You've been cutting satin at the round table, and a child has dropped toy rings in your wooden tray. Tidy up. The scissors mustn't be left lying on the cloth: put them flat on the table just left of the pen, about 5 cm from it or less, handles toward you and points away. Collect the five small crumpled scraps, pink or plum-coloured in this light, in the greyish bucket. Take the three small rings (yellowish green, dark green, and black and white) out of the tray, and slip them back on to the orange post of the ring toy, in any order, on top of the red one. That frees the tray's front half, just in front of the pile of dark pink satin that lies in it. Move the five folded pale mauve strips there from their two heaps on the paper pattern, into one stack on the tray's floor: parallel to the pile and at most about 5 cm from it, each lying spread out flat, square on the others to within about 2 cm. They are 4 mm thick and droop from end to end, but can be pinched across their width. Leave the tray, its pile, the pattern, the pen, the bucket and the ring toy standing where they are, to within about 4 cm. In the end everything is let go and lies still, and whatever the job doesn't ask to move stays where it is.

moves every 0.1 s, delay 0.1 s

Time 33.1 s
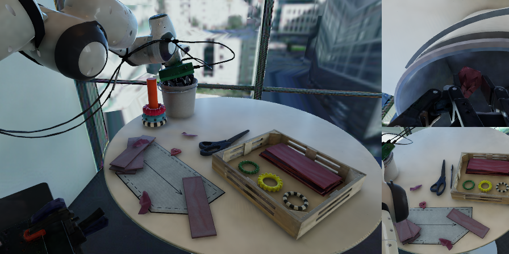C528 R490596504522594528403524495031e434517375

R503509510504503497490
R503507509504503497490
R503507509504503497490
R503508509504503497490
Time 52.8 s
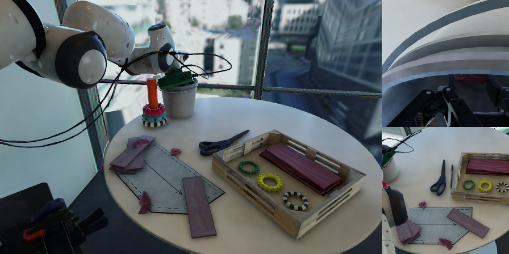C528 R490601508523592533403525498043e432523376

R500491500
R501482499
R501463499
R501446498
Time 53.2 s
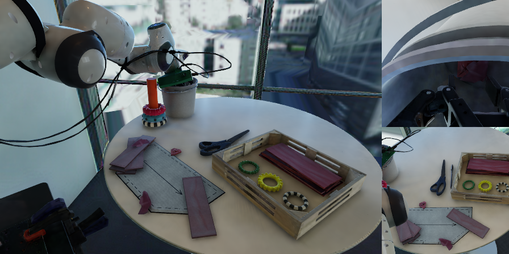C528 R490598509523591534403525498043e431521376

R500432495
R499426492
R497433481497503504500
R495443471496506507500
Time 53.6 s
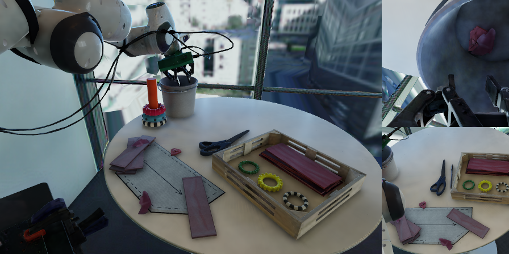C528 R492577510525590535404526500043e432512375

R494463457496510509511
R493479446496513510511
R491490439495514511508
R487499435495515511500
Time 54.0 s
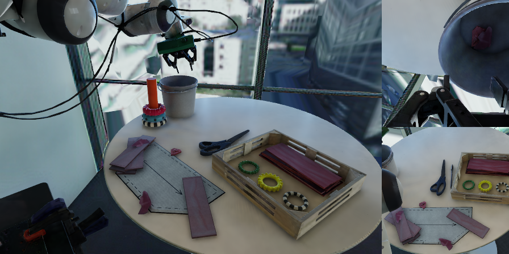C528 R494567501521593530402520509055e433498371

R485503434496515510500
R483505434497515509500
R483504448498511507500
R483506449498512506500
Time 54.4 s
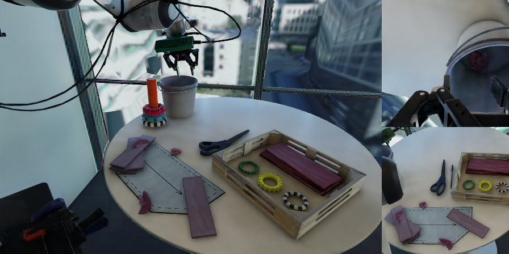C528 R494568486516596523403512521055e434485364

R483508448498513506500
R484511444498515507500
R486508453499512505500
R488509452499512504500
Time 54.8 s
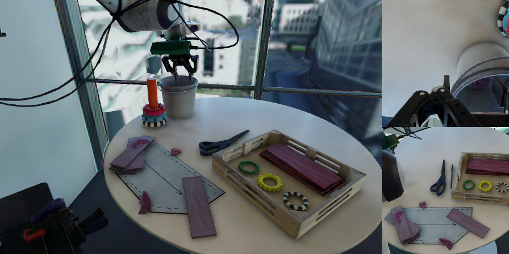C528 R493571475512598517405506532055e434477359

R488510450499513504500
R488512445498515505500
R488509454499512503500
R488510453499512503500
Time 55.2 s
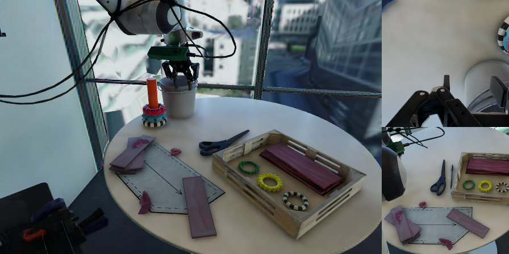C528 R493575463509599513410502543055e433472354

R487511452498513503500
R487514447498515504500
R488510457499512502500
R488511455499513502500
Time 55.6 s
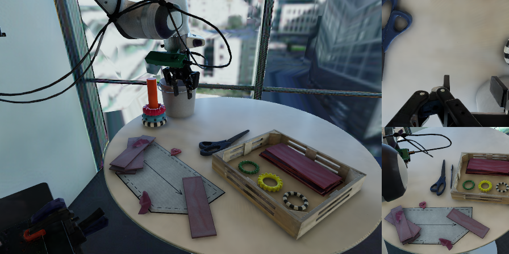C528 R493579452506599509415500553055e433469351

R487512453498514503500
R487513452497514503500
R488515449497514503500
R488514450497514502500
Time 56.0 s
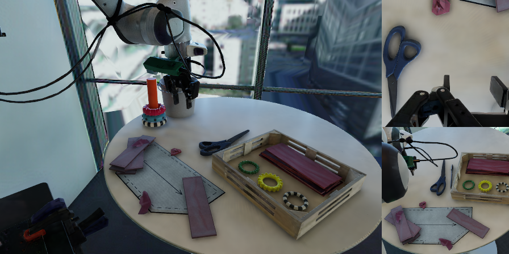C528 R493584441502600504422499563055e433466348

R487512457498512502500
R487510462499510501500
R487508467499509500500
R487506470500507499500
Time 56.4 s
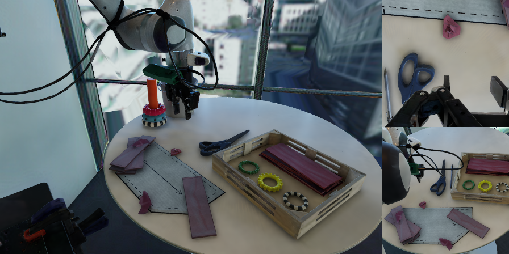C528 R493588432500600500429499570055e433464346

R488504475500506499500
R488503478501505499500
R489502480501504499500
R489502481501504499500
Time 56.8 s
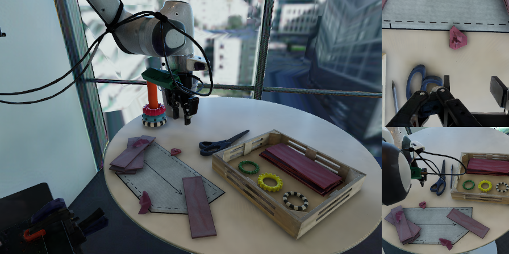C528 R492590427499600499432500573055e432463345

R489502482501503499500
R489502482501503499500
R489502482501503499500
R489501485501503499500
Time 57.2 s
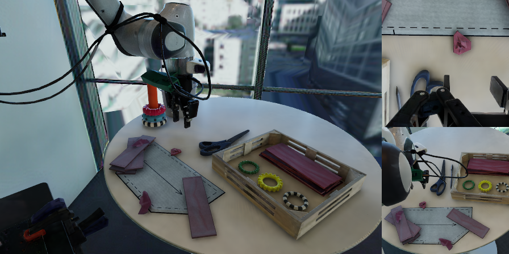C528 R492591424498600499433500574055e432463344

R489500487501503498500
R489499490501502498500
R489498491
R490498491
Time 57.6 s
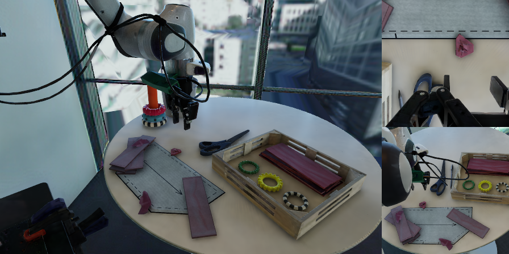C528 R492592423498600499433500575055e432462343

R490498491
R489500490
R489502490
R490505491
